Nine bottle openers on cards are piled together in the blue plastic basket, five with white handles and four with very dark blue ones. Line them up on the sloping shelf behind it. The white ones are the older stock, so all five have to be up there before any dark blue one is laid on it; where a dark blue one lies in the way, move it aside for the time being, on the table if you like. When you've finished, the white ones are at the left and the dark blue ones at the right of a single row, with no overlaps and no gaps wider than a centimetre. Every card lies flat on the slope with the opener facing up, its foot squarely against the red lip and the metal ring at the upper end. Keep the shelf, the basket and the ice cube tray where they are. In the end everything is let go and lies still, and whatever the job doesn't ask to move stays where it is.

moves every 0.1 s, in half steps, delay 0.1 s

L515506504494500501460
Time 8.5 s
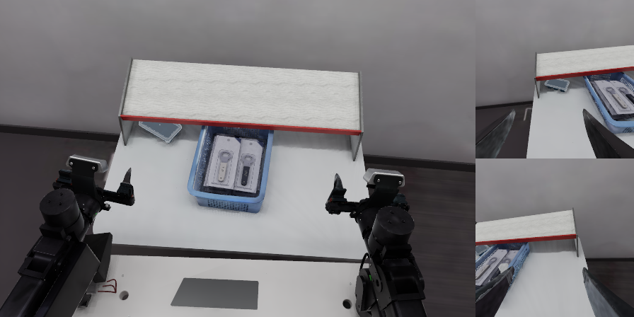C556 R568689364495521598598519501088 L433690370519524595598506479088

L530512509487498501460
L555516520479494503462
L572516529475490502481
L593520537468486501492
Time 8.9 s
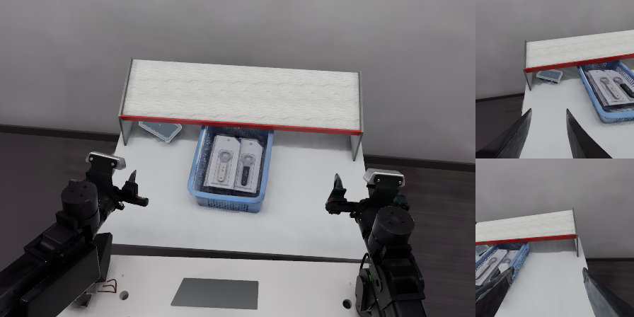C556 R568689364495521598598519501088 L445697372520542589596507475037

L606524543464484498500
L613532542460486498500
L613540537457488502500
L611546534453488503500
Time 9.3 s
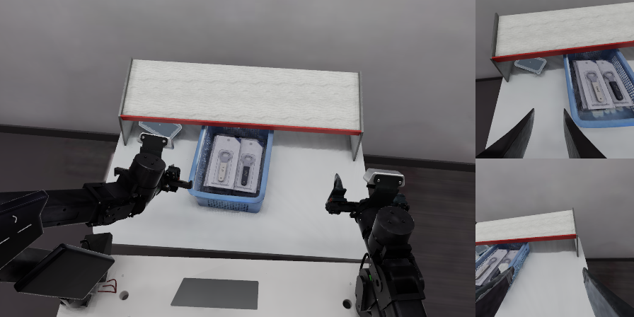C556 R568689364495521598598519501088 L467702380514564576598503479036

L612550531451490504500
L601546525453492503500
L590542519456494504500
L561532510467496504500
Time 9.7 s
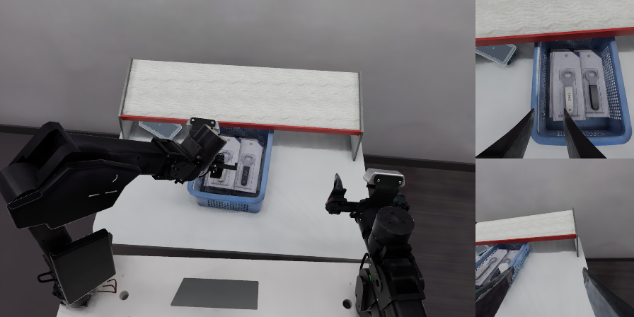C556 R568689364495521598598519501088 L488710387510583555599500483036

L541524504476498504500
L517512499486498504500
L503504497495498502500
L496502495
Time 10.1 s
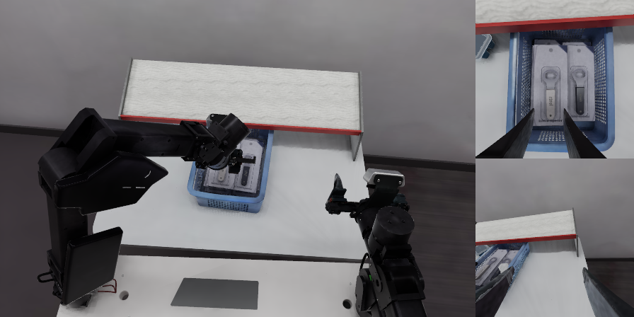C556 R568689364495521598598519501088 L494713387508588546599499484036

hold
hold
L496500500
L496500500
hold
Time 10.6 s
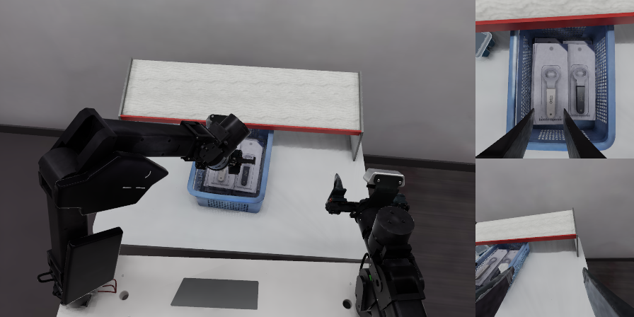C556 R568689364495521598598519501088 L494713387508589546599499485036

hold
hold
L500526504
L499552507
L500560509
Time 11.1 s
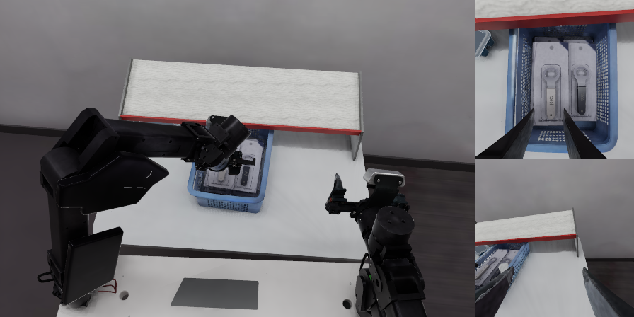C556 R568689364495521598598519501088 L493718387507589545599500485036

L504548509
L506530508
L503520507
L504510505
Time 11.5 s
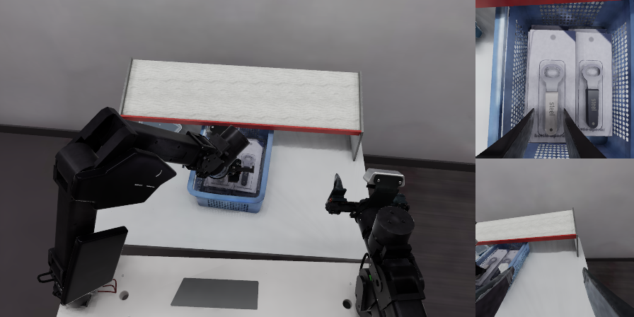C556 R568689364495521598598519501088 L493725388507589546599500486036

L503504503
hold
hold
hold
L500502500498500501463
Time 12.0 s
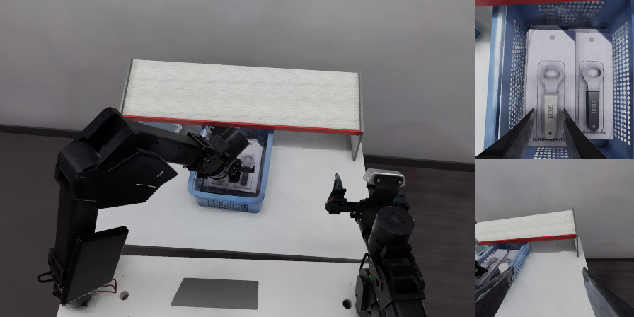C556 R568689364495521598598519501088 L493725388507589546599500486036

L500502500498500501463
L500502500498500501478
L502500499500500500481
L501500497500500500481
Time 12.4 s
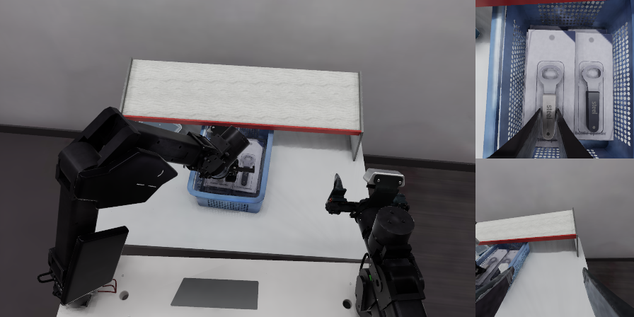C556 R568689364495521598598519501088 L493725389507589546599500486019

L499500498500500500481
L494486496502498499490
L488472492504498498490
L471450489512496497490
L456434489519494494490
L444438507522492495490
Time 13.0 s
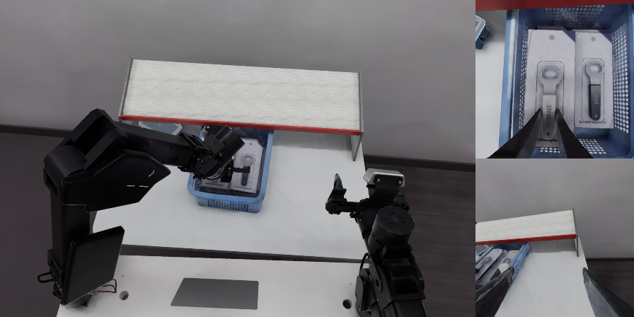C556 R568689364495521598598519501088 L488719385507587549599499487019

L441446526520492496490
L430458555516494497490
L421462574514496498490
L415468595513500499490
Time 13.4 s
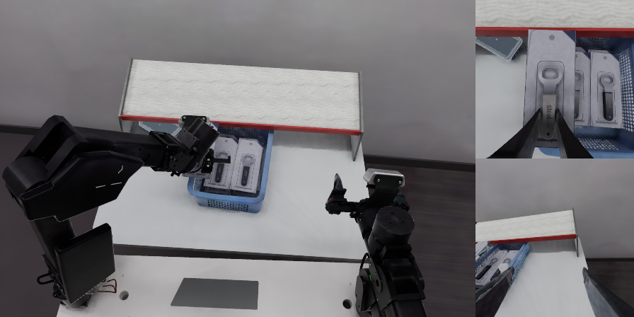C556 R568689364495521598598519501088 L475712393506582557600498492019

L414470602510504498490
L413468611510504498490
L415468614510506498490
L414474612510506498490
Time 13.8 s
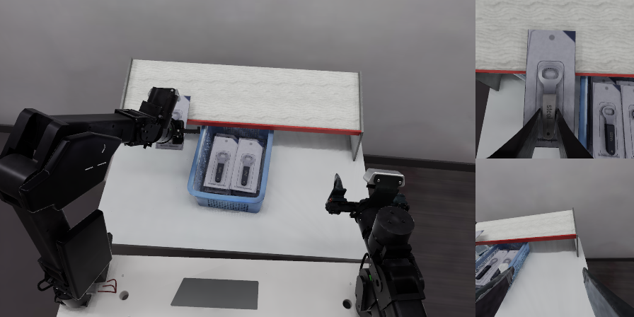C556 R568689364495521598598519501088 L456707413506580560600497493019

L414476612510506498490
L422482605511506500490
L427488596511506500490
L448496569510504498490
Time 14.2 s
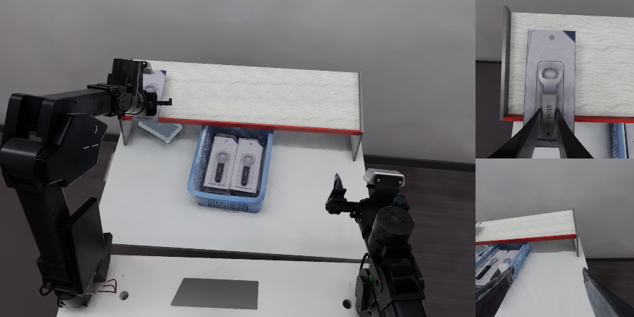C556 R568689364495521598598519501088 L439706432507578563600498492019

L467500550510504498490
L488496527508504499490
L501490517508504499490
L505486511508502499490
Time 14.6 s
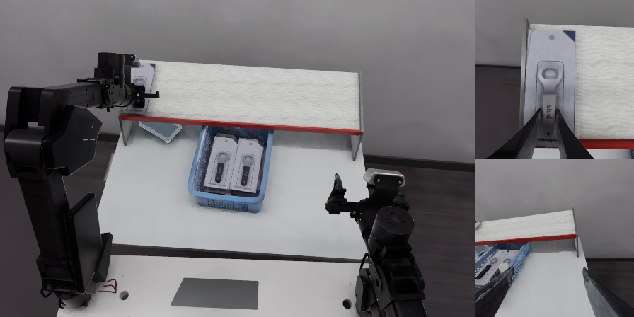C556 R568689364495521598598519501088 L434708437508577564600497492019

L505486511506502499490
L504488509
L503488507
L502492505
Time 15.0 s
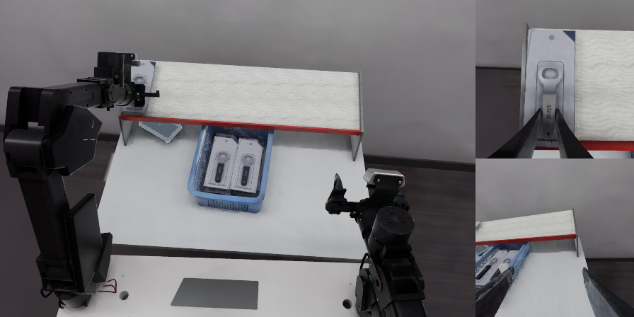C556 R568689364495521598598519501088 L434707438508576565600497491019

L502492505
L502494504
L501496502
hold
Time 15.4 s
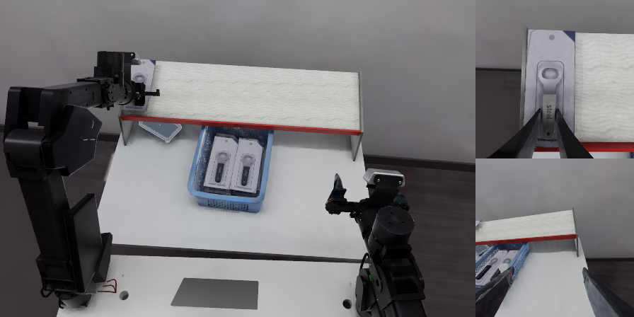C556 R568689364495521598598519501088 L435706439508575566600497491019

hold
L499512498502498499490
L501524497503496501490
L498530496
L497530497
